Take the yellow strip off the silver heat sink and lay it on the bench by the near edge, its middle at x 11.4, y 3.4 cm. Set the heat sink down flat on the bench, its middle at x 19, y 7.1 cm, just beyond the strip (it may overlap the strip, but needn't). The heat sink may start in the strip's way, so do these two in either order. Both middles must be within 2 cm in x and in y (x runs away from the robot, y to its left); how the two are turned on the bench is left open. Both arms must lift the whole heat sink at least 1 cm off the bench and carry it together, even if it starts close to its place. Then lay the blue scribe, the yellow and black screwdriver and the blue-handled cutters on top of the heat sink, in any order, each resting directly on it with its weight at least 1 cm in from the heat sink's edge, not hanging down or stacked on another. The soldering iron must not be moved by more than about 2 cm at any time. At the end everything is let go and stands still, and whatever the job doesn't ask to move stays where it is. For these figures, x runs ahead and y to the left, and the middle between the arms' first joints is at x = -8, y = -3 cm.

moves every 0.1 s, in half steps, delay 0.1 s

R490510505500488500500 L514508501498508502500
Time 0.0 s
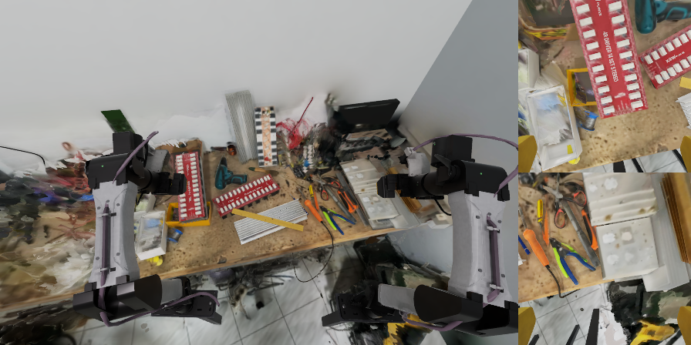C551 R605636345502587549600498499094 L426639349500589546600500499094

R481520513498476498500 L528518500498516504500
R470530520498464498500 L550532502493530507494
R460532525500454498500 L568542502493542511494
R464524519500462500500 L550526500497534510500
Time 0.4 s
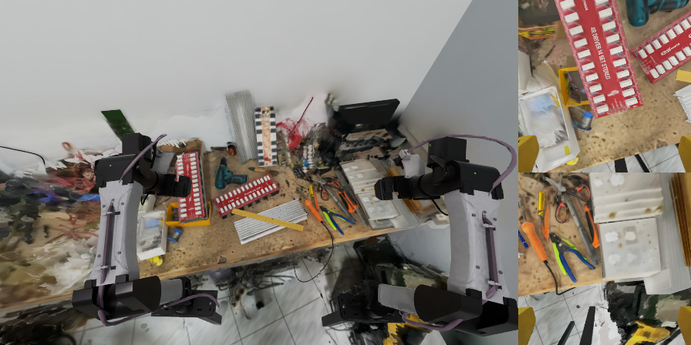C551 R603640347498588547599496510094 L433644350504591542599501487089

R460524521500458500500 L550528498497534512500
R456526525502454498500 L556530501497540514500
R462522521500462500500 L546526500497532510500
R460526519500458500500 L548530500497534510492
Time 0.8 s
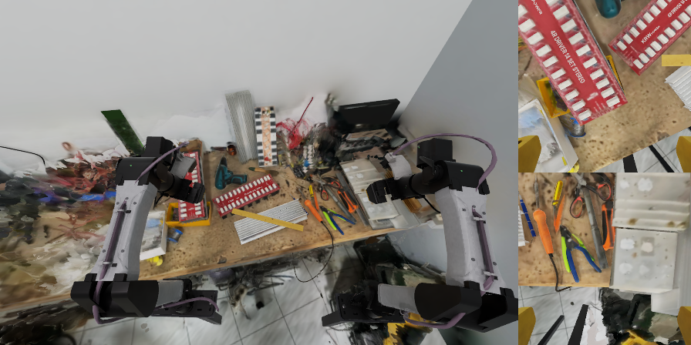C551 R599645350490589544595495530094 L442649350508592538594506468087

R458528523500454500500 L558538503495540512492
R462522519502462500500 L548532502495534510500
R460526521500460500500 L550536502493536511495
R458528521502454500500 L558542505493540511495
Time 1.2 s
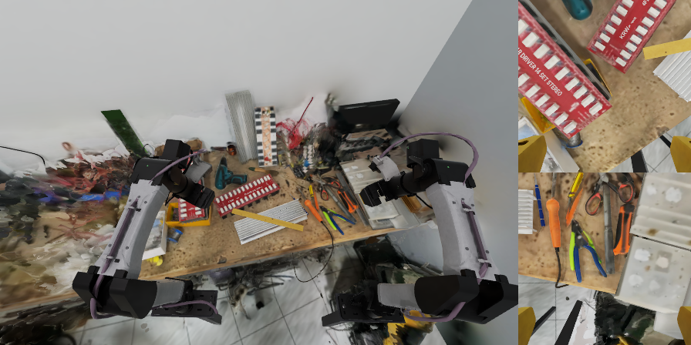C551 R595650353484590540588494547094 L451653350510593534587509451077

R462522519502462502500 L548536504495532510500
R460526519500458502500 L552540502493534511500
R456526523500454502500 L560542503493540511500
R462520519502462502500 L548536502493534509500
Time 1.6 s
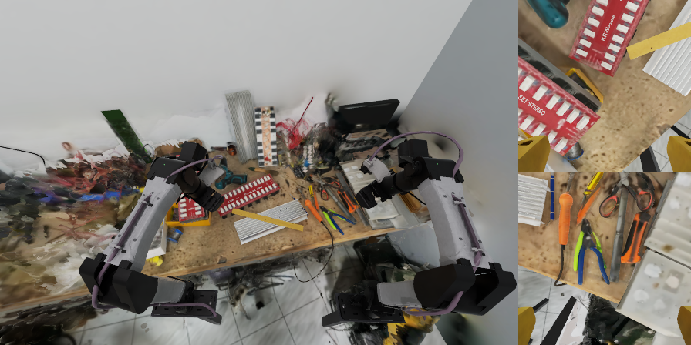C551 R590655355478591534578495563094 L460659351511595529576511435076

R460524521502460502500 L550542502493536511492
R456524521504454502500 L560542501493540511492
R461522517502462502500 L550536500495534510500
R460526519502460502500 L550540500493536509500
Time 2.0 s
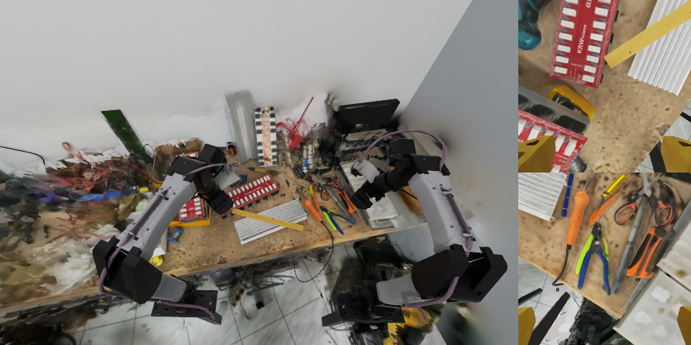C551 R586659358473592529565495576094 L468664351511597523563511423069

R456526521502456502500 L558540503493540509500
R461520517502462502500 L550534502495534510500
R460522521502460502500 L556534505495538510492
R458518525504454502500 L564528507497542508492
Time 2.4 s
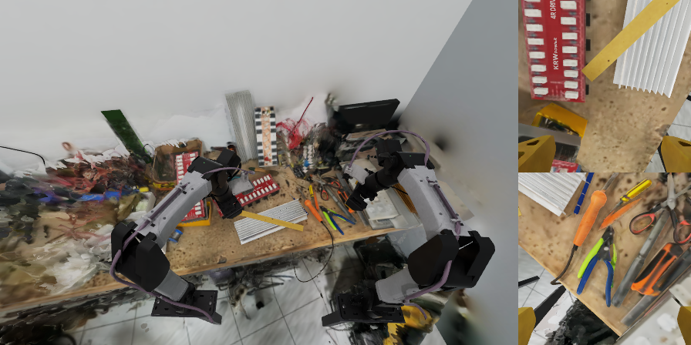C551 R583664359470593521553497585094 L475670350510598517550510414065

R462512523504462504500 L554522508500534506500
R460510527506460504500 L557526509498538506495
R456508529508456505500 L565526511498542506495
R462504523508464505500 L557520511500534504500
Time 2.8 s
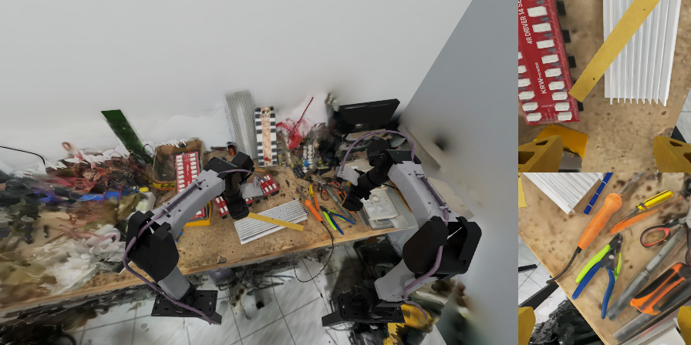C551 R578670363468594514535499594094 L484675351508599512532509406057

R460510523504460504500 L560526507498538506500
R458512525504456504500 L567526509498542506500
R462508523506464504500 L557520509500536506500
R460514521504460504500 L556530503495538508492
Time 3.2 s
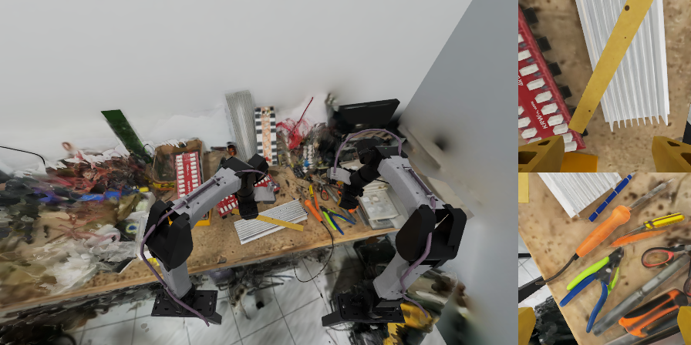C551 R574675366466594506516500599094 L494681352505600507513506401055

R456512525504456504500 L562532505495542508492
R462508523504464504500 L552526504498536506500
R460514523504460504500 L550540500495540508495
R462512523504460504500 L548540502495540508495
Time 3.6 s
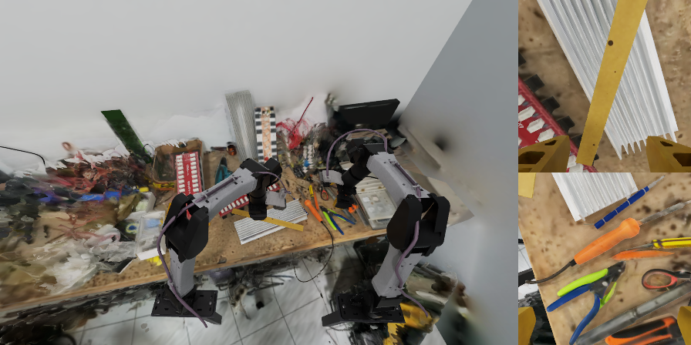C551 R570678368467594499500501600094 L500686353503600504497504400047

R462510523504464504500 L544534502495536508500
R464512519502466504500 L528540498496530506500
R468508518504468504500 L516538499498524504500
R470508520506470504500 L510536501498520504500
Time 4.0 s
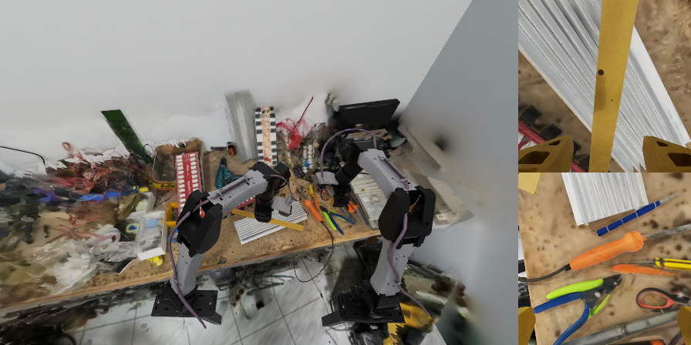C551 R566682371468594492482502598094 L505692354500600501482501402044

R473508516504474504500 L508540497496518504500
R477504514502480504500 L507540493496516506500
R477504514504480502500 L505532492496512504500
R477502514504482502500 L503522490496508504500
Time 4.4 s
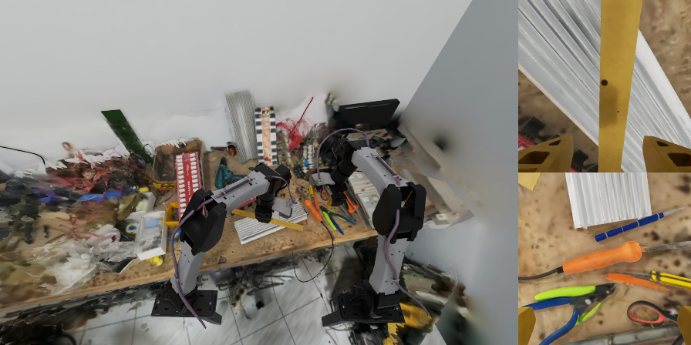C551 R564684372468594489473503596094 L506695354499600501477501403044

R477504512504480502500 L503518492498506502500
R479506512504480502500 L503516492498506502500
R481506513502482502500 L503516492498506502500
R483502511502486502500 L503514492498506502500
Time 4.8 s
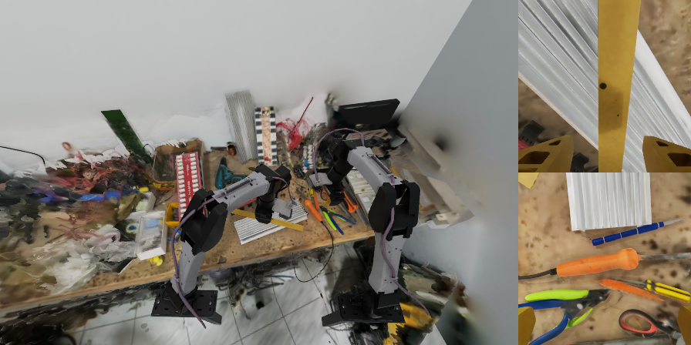C551 R562686373469594486466503594094 L506696354499600501477501403044

R487498511504490502500 L503514492498504502500
R489496507504494502500 L503514492498504502500
R489494507504496502500 L503512492
R489494507 L503512492
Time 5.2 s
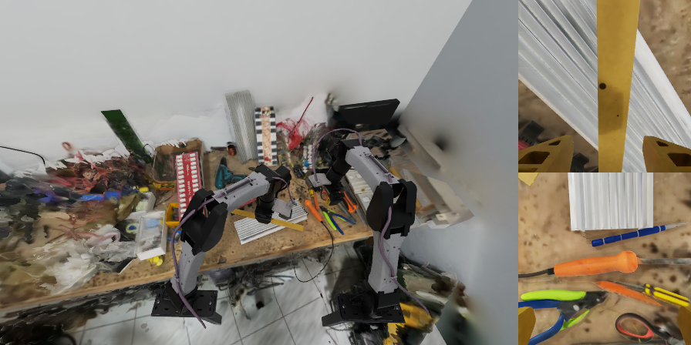C551 R561686373470594485463503593094 L506696354499600501476501403044

R489494507 L505512492
R489494507 L503512492
R489494507 L505512492
R489496507 L503512492
R494498505 L503512492
R496500502 L503512492
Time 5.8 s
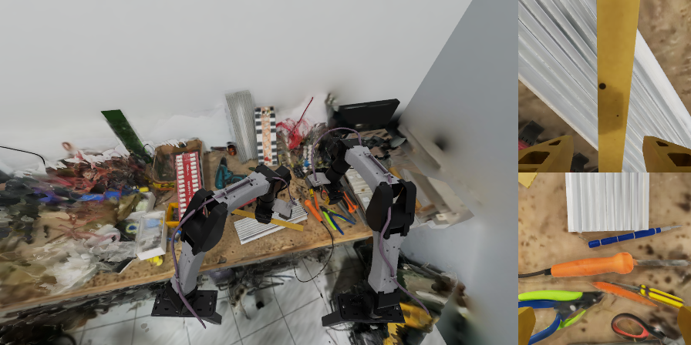C551 R560686374469594486462501593094 L506696354499600501476501403044

L505512492
L505512492
L502510494
L502510494
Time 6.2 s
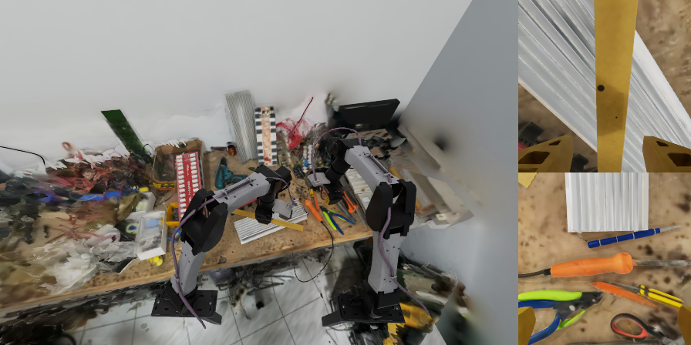C551 R560686374469594486462501593094 L506697354499600501476500403044

L502510496
L502510496
L502510496
L502510496
L502510496
L502510496
L500508496
L500504496
L500502498
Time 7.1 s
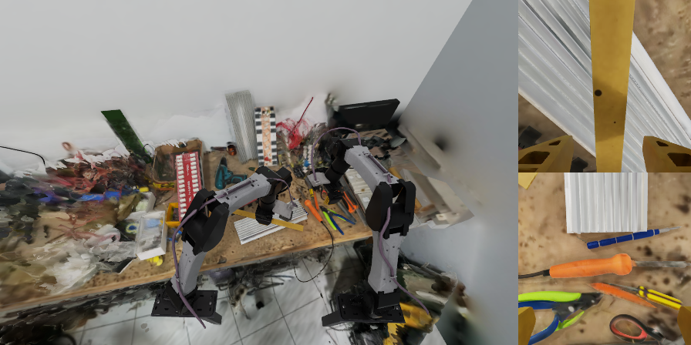C551 R560686374469594486462501593094 L506698353499600500475500403044

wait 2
L498506498
L498512496
L498512496
L498512496498502500500
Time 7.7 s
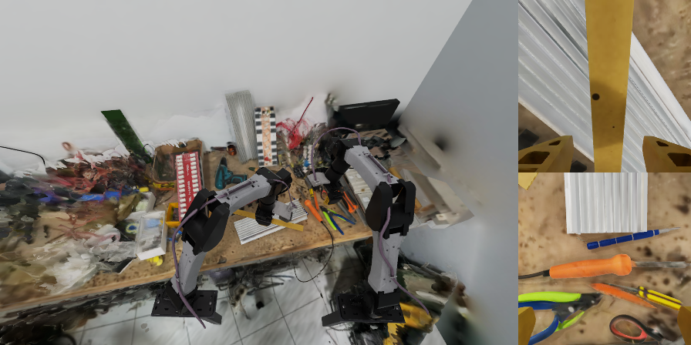C551 R560686374469594486462501593094 L506700353498600500475499403044

L500512498
L500512498
L500514498
L500516498
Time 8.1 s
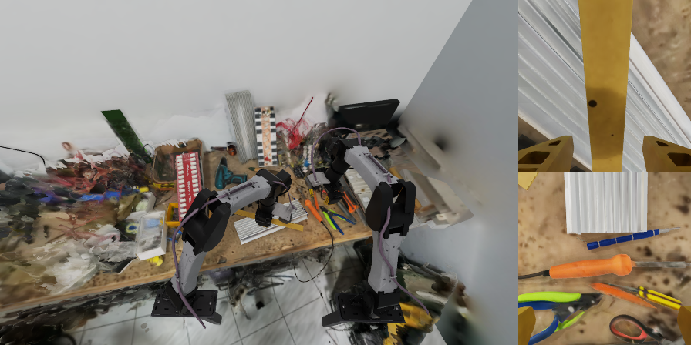C551 R560686374469594486462501593094 L506701353498600500474499403044

L500514498
L498514496
L500514498
L500512498498502502500
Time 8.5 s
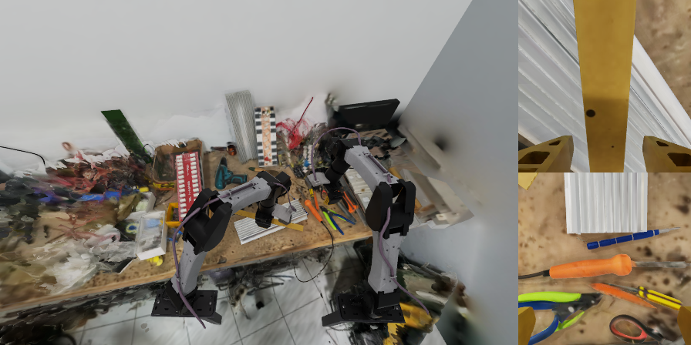C551 R560686374469594486462501593094 L506704353498600500474499404044

L500514498
L498516496
L500500500500500500500
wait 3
L500500500500500500460
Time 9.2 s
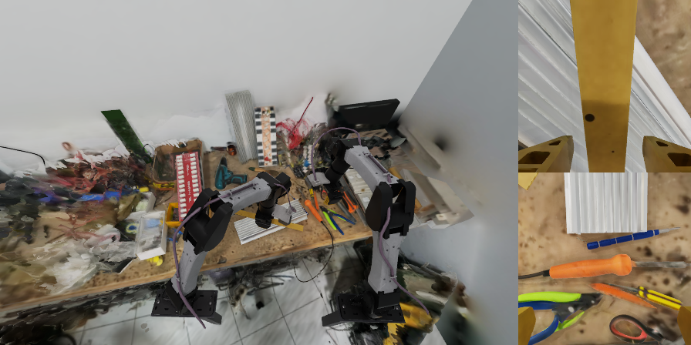C551 R560686374469594486462501593094 L506704353498600500473500404033

L500500500500500500460
L500500500500500500479
L500500500500500500478
L500500500500500500479
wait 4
L504492502
L505484506
L509464509
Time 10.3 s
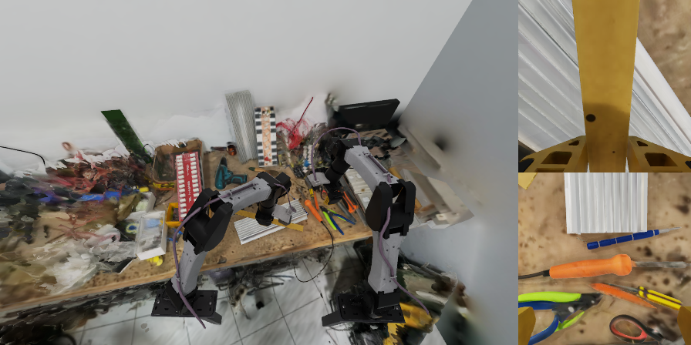C551 R560686374469594486462501593094 L506704353497600499473499404023

L513446513502498498490
L507438487504486496490
L501442458504476494490
L494448447504472496490
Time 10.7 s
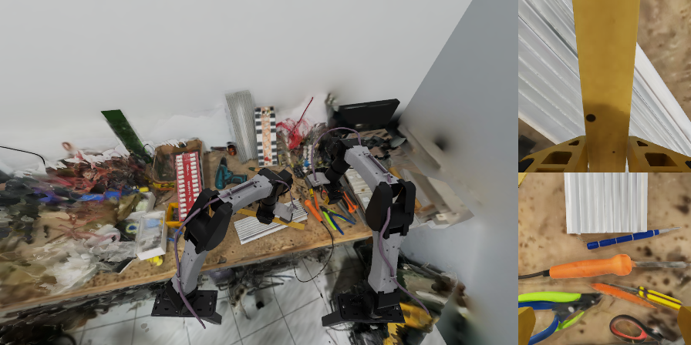C551 R560686374469594486462501593094 L506700349496600498477497403023

L491450437506468495490
L488460431507464493490
L482472420504460494490
L492474445504466494490
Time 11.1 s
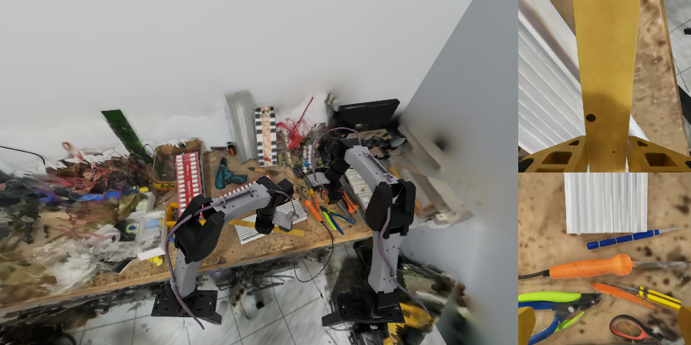C551 R560686374469594486462501593094 L503698337495600497487497401023

L492480447505466492490
L491490441507464493490
L486494423504460494490
L494486447505468492490
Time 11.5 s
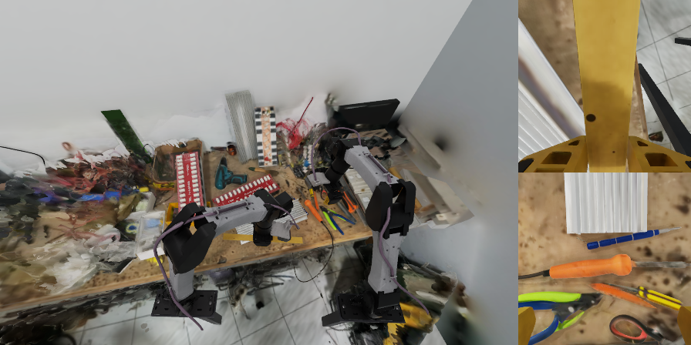C551 R560686374469594486462501593094 L501700326495600498500498400023

L498510472505464492490
L501532490505464492490
L497544488502466496490
L497538488500470496490
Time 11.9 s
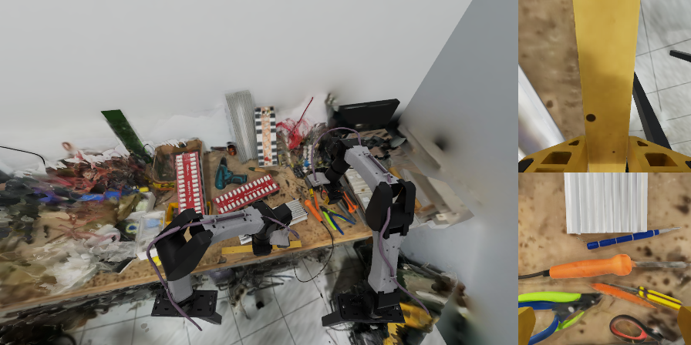C551 R560686374469594486462501593094 L501706323497600500514500401023

L499522492500476498490
L498520500498482500490
L500520506500486498490
L499522510500490498490
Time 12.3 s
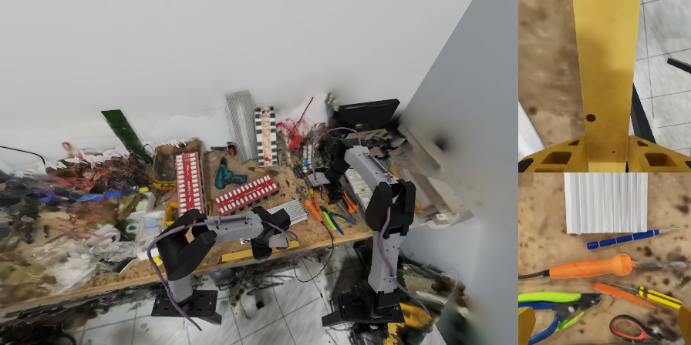C551 R560686374469594486462501593094 L501711322498600500521501402023

L495518510498490500490
L495514510498492500490
L495512512500492498490
L495512514500490498490
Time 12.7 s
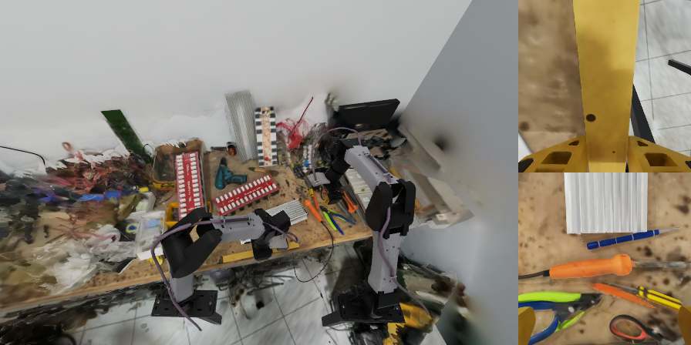C551 R560686374469594486462501593094 L501714322498600500521501402023

L493512515500490498490
L495508514498492500490
L493502509498492500490
L495500510500492500490
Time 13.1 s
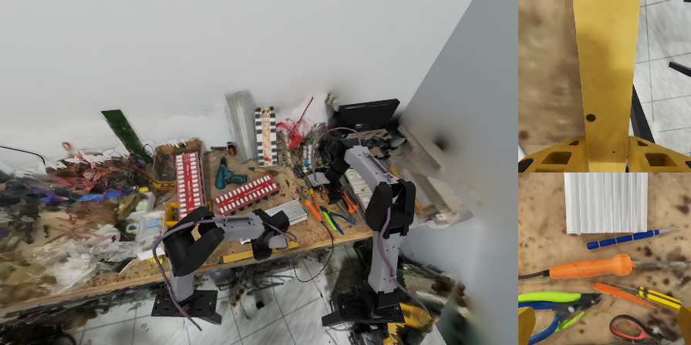C551 R560686374469594486462501593094 L501715323498600500523501403023

L495500510500492500490
L495500510500492500490
L495500510500494500490
L495500510500494500490
L495500510500494500490
L495500510500492500490
L495496512500492500490
L495494514500492500490
L495496518500492500490
L496496520500492498490
L497496518500494498490
L497498516
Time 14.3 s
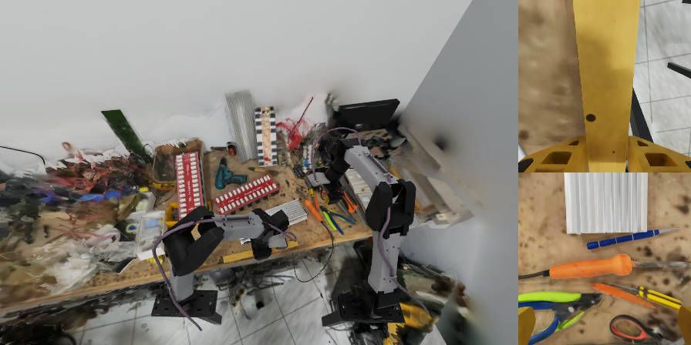C551 R560686374469594486462501593094 L500715323499600499523500403023

L497498516
L497498516
L497498516
L497498518
L497498518
L497498518
L497498516
L497498516
L497494518
L499490518
L499488518
L501484518
L503484518
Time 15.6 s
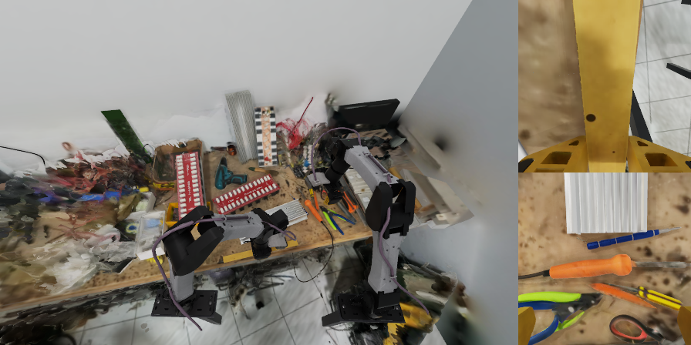C551 R560686374469594486462501593094 L500715324499600499524499403023

L505484518
L506484521502496498514
L504484520502496498507
L505486518502496498505
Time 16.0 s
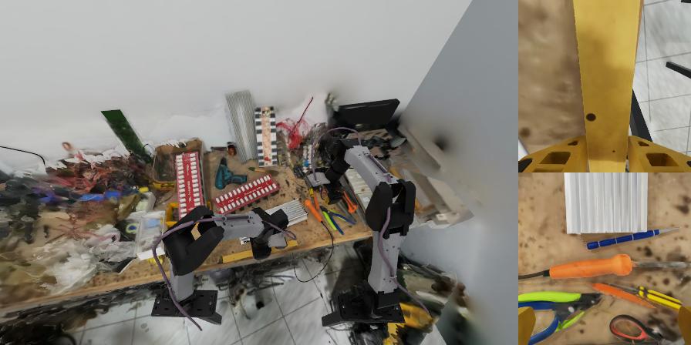C551 R560686374469594486462501593094 L500715324498600498524499403031

L505486518
L505486516
L505486516504496496500
L505486516504496496500
R494500498 L507478519
R486502495 L508468521
R473502490 L514450523504496496500
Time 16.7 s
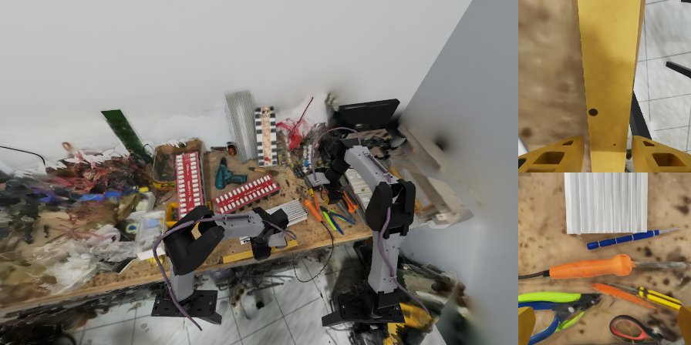C551 R559686374469594486461501592094 L500714324497600497524498403030

R461502485 L516436525504496496500
R454504478 L514416525506496495500
R450504474 L514400525507496493500
R458498475496506500500 L514400527509496491500
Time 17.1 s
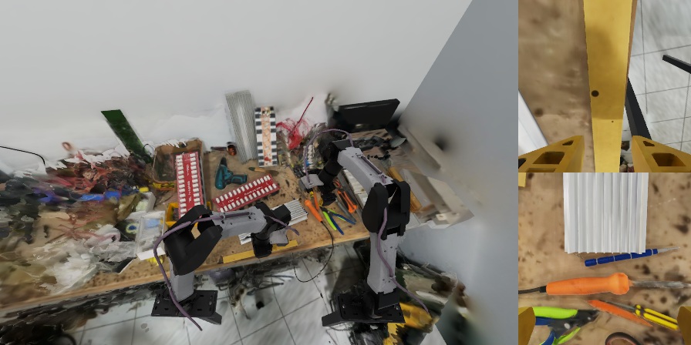C551 R551688371470594484459502591094 L500705324493600495524497403030

R458494477498506500500 L502402546511492487527
R458494479500506500500 L487408561511488489527
R456498476500506500500 L474410568509484491513
R462506477500506500500 L470428578511486491527
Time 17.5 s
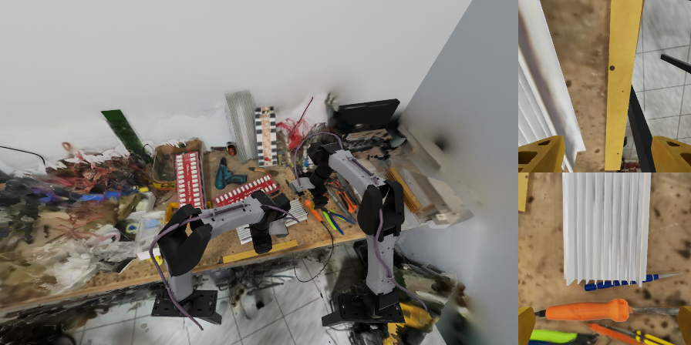C551 R543689368471594484458503591094 L498695331495600495530497405063

R473512482500508502500 L465446581511488489527
R481512484500508502500 L462460575509490493513
R487508485500508502500 L465464563506492495500
R491498487 L481470543506496495500
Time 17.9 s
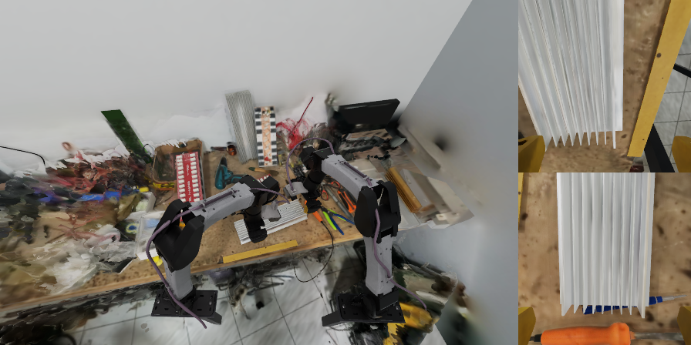C551 R540693367471594484460503591094 L492692340498600497536498407083

R495498490 L490492529506498496511
R498498494 L494506520504498498511
R498498494 L493512517504496498505
R500498494 L487518513
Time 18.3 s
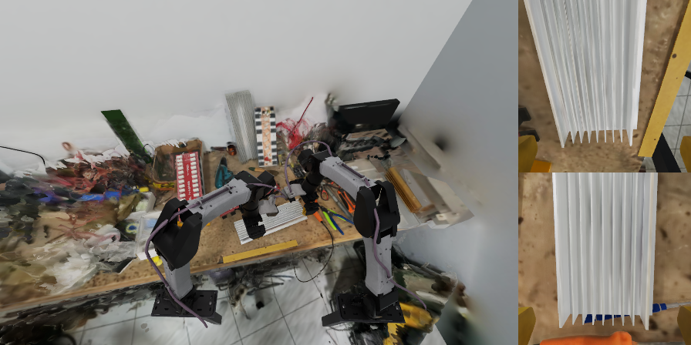C551 R539696367471594483460504592094 L492692343499600499536499407094

R500496494 L485518511500494502500
R501498492 L487516511500494502500
R501498492 L487514513500494500500
R500498494 L487514513500494500500
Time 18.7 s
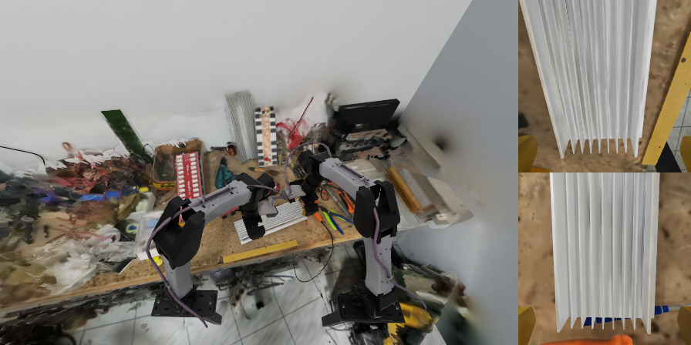C551 R539697366471594484461504592094 L491696343499600499536499407094

R500496494 L487510511500494500500
R498494494 L489506509
R500492494 L489502507
R500492494 L491498509
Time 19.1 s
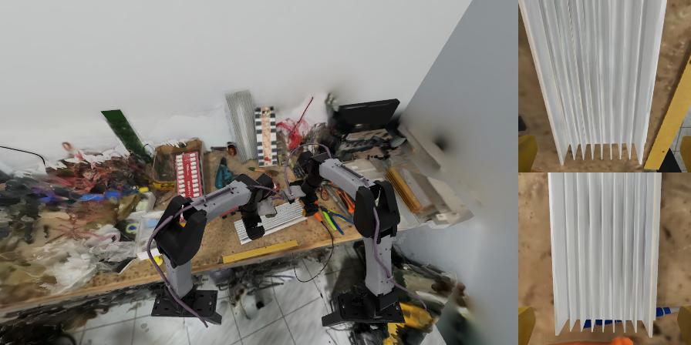C551 R539698366471594484461503592094 L491697344499600498537499407094

R500492494 L489498507
R500492494 L491498509
R500490494 L491498509
R500490494 L491496509
R498488496 L491496509
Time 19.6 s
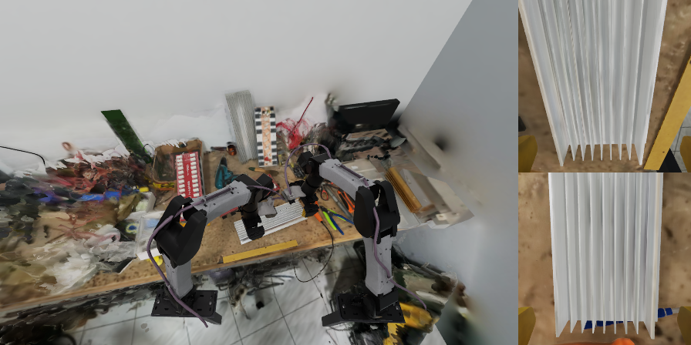C551 R539698366471594483461504592094 L491697344499600498537499407094

R498488496 L491496509
R498488496 L491496509
R498486496 L491496509
R498486498 L493496507
R498486498 L496496504
